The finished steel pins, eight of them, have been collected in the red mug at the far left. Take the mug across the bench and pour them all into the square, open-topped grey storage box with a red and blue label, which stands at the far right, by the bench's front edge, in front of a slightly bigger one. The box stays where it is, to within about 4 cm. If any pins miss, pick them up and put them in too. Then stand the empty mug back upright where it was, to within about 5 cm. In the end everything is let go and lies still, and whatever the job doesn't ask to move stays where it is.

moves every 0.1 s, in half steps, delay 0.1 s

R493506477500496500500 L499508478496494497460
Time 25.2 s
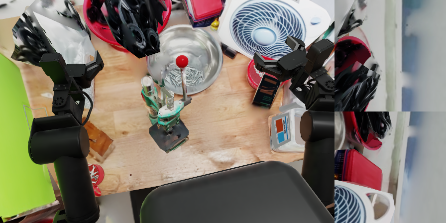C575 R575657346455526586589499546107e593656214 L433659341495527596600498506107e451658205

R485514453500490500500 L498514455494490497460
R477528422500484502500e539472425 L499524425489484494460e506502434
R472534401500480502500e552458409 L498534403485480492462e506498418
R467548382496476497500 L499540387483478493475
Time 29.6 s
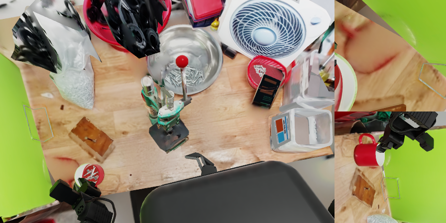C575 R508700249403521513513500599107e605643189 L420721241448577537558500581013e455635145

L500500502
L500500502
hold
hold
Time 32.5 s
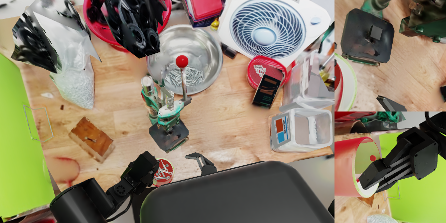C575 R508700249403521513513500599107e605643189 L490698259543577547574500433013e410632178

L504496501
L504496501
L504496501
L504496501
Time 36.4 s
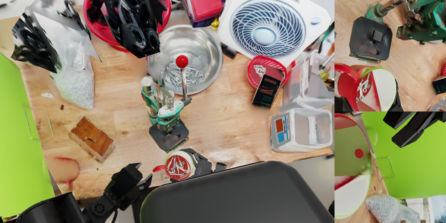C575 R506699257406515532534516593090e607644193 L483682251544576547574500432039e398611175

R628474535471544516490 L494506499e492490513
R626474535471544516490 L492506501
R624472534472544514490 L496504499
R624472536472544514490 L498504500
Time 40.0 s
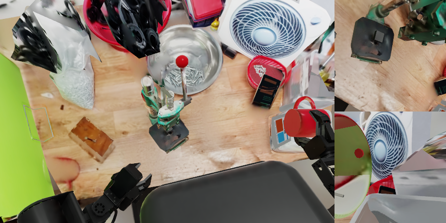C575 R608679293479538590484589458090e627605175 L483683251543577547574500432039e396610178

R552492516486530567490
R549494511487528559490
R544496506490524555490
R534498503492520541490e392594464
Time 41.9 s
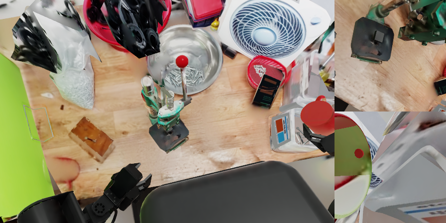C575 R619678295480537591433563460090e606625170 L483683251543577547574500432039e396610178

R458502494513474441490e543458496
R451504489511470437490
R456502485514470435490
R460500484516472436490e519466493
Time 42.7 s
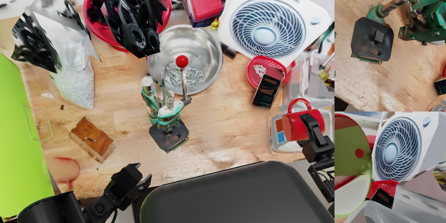C575 R601679290477535591530591472090e612614167 L483683251543577547574500432039e396610178

R381530458531460470490e503510508
R375530457531458478490
R377530460531458480490
R378528462531460480490
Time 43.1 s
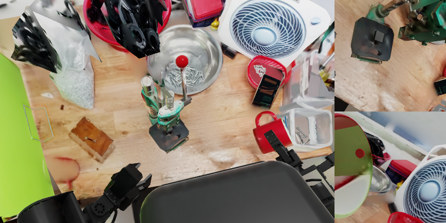C575 R578683282456521587554584507090e611618168 L483683251543577547574500432039e396610178

R378526462533460481490e498542528
R378524462533460481490e503546535
R375526459531456478490
R374524461533458479490
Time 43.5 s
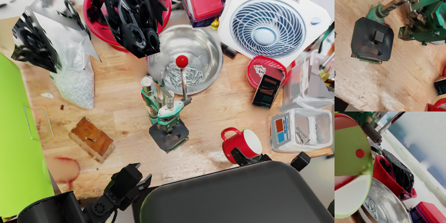C575 R553689273434512574560568543090e609626173 L483683251543577547574500432039e396610178

R378522464533458481490
R378522462533458481490e491550547
R378522462535458479490e494548554
R377522460533456479490
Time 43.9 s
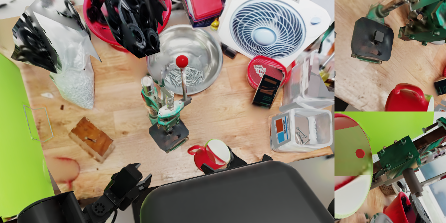C575 R529695264416510553551543574090e606636181 L483683251543577547574500432039e396610178

R378520462533458481490
R380520464533458481490
R388518467531462482490
R397514471529466484490e485536558
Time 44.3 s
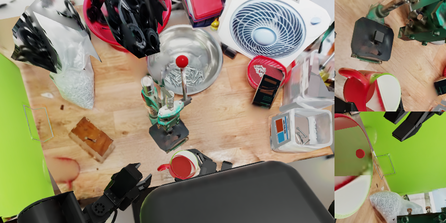C575 R505702256405516527530516594090e602645190 L483683251543577547574500432039e396610178

R419508476522474489490e494528554
R438502479517478492490
R468500487508488497490
R487496494
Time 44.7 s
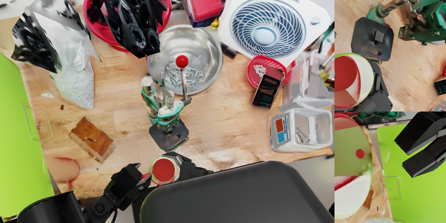C575 R491705252403522514515501599090e600650198 L483683251543577547574500432039e396610178

R495496495
R495494495
R495494495
R495494495
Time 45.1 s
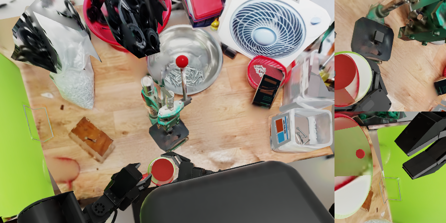C575 R490705251403522513514501599090e599650199 L483683251543577547574500432039e396610178

R496496497
R498498498
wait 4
L509516509
L517530519
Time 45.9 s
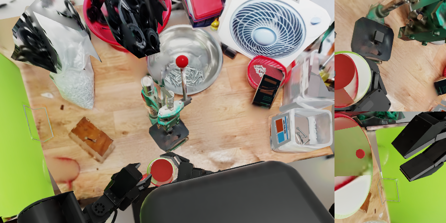C575 R490704251403521513513500599090e599650199 L483683251543577547574500432039e397612178

L528542528
L531548535
L530542531
L524534526
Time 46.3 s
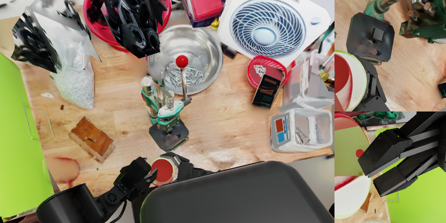C575 R490704251403521513513500599090e599650199 L487692256543577547574500432039e404625177

L517524519
L510516512
L505508505500500500460
L502502502500500500460
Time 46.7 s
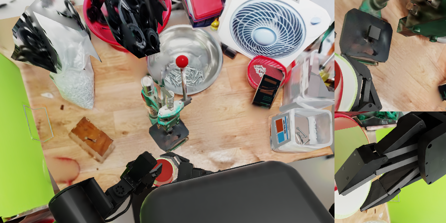C575 R490704251403521513513500599090e599650199 L490697259543577547574500432033e408631179

L502500500500500500474
L502500500500500500488
L502500500500500500488
L502500500500500500488
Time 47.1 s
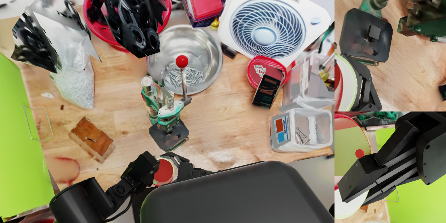C575 R490704251403521513513500599090e599650199 L490697259543577547574500432013e409631179

hold
hold
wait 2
R502498500500500500518
R504498501500500500518
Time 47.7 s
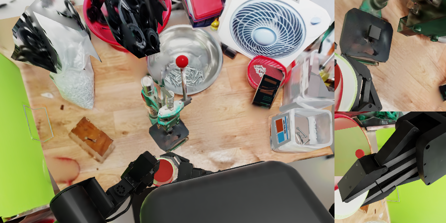C575 R490704251403521513513500599090e599650199 L490697259543577547574500432013e409631179

R518496499500500498515
R535498495500500498505
R560496493e552478502 L484500498500490500490
R576494491e563470499 L471502494500480500490
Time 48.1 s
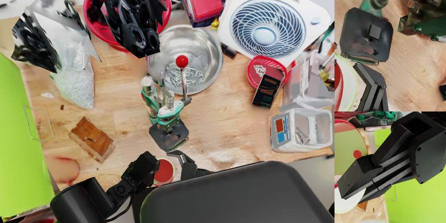C575 R494702251403520513514500599107e603648198 L490697259542577548575500434013e409631178

R585492486 L454506483500470500490
R587490487 L445506478498462498490
R574494489 L434510470496454499490
R560496491 L428514467496450499490
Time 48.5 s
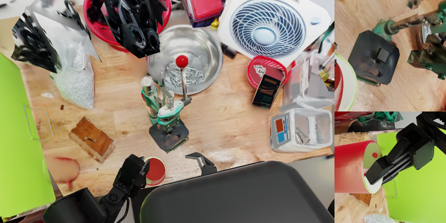C575 R509699249403520513514500599107e614642198 L480697258530576558589501454013e409626170

R537498493 L428516465496450499490
R523502497 L426516465496450499490
R510502499 L426512467496448499490
R506504501 L426512467496448499490
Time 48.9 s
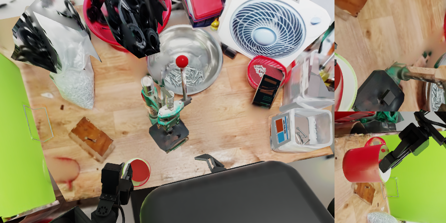C575 R516698247403520513513500599107e619638197 L464699254506576565599501489013e413620158

R504504501 L428512469498450498490
R506504501 L425512471498448500490
R504504501 L425512471498448500490e564502451
L427510473500448500490
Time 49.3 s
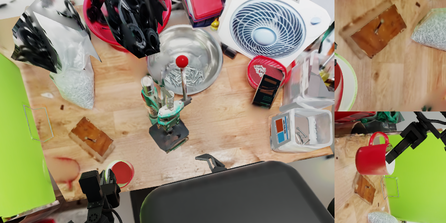C575 R516698248403521513513500599107e619638197 L449701249483576562596500526013e422619148

L423508473500448500490
L427508475500448500490
L425508477500448500490
L426510479500448500490
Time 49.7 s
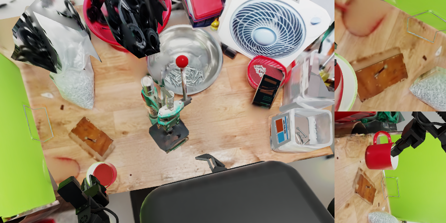C575 R516698247403521513513500599107e619638197 L434703243461577551580500560013e435621141

L434530484502456500490
L447552490502466500490
L471562494500480500490
L488560502500492500490e530536519
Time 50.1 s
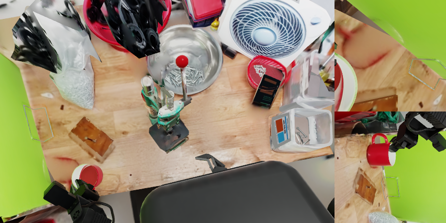C575 R516698247403521513513500599107e619638197 L422711240448577538560501580013e444628142

L499546504
L500530502
L500512502
L498504502
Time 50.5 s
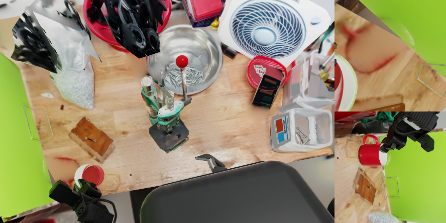C575 R516698247403521513513500599107e619638197 L421719240448577537558501581013e448633145

hold
hold
hold
L500502502
L500508502
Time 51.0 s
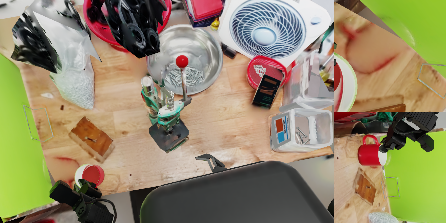C575 R516698247403521513513500599107e619638197 L421719240448577537558501581013e448633145

L500512500
L500512500
L500512500
L500500500
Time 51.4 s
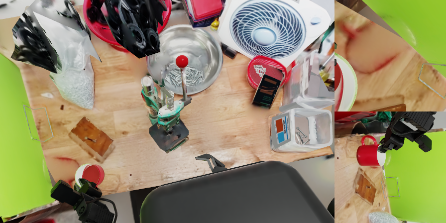C575 R516698247403521513513500599107e619638197 L421721240447576537558500581013e449634146

L500500500500500500490
hold
hold
hold
L500500498500500500528
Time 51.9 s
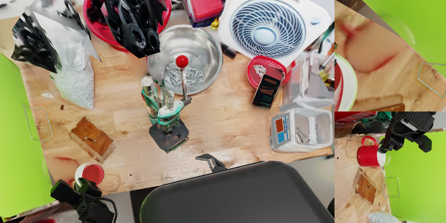C575 R516698247403521513513500599107e619638197 L421721241447576538558500582013e449634146

L502498498500500500528
L509490493500500500522
L516482488500500500506
L528466478
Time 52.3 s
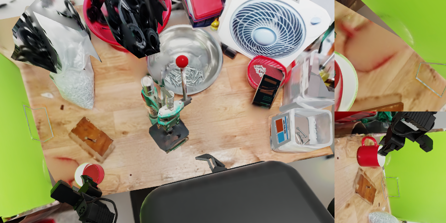C575 R516698247403521513513500599107e619638197 L422719240447576538558500582039e449633145

L537452471e494460469
L546442464e495452465
L548440463
L539454467
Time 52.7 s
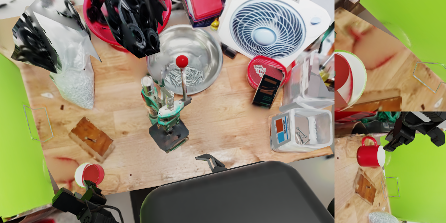C575 R516698247403521513513500599107e619638197 L429709236446575538558499582040e449626139

L530466476
L516482486
L507496493
hold
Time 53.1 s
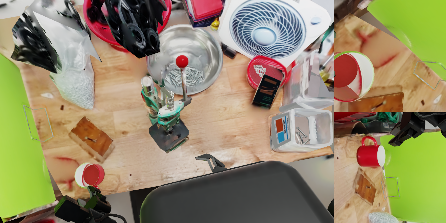C575 R516698247403521513513500599107e619638197 L433703232447576538558499582040e450621136

hold
hold
hold
hold
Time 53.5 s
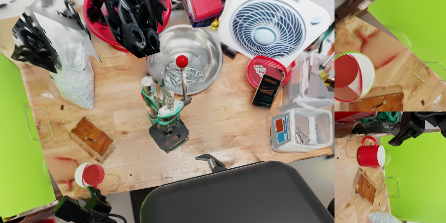C575 R516698247403521513513500599107e619638197 L433703232447576538558499582040e450620135

hold
hold
hold
hold
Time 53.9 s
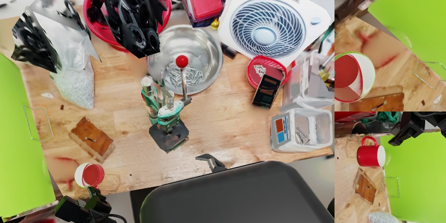C575 R516698247403521513513500599107e619638197 L433703232447576538558500582040e450620135

hold
hold
hold
hold
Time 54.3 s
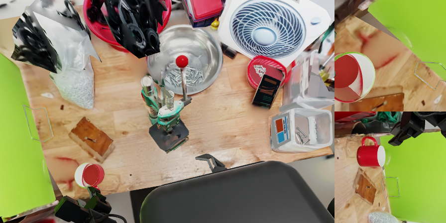C575 R516698247403521513513500599107e619638197 L433703232447576538558500582040e450620135

done
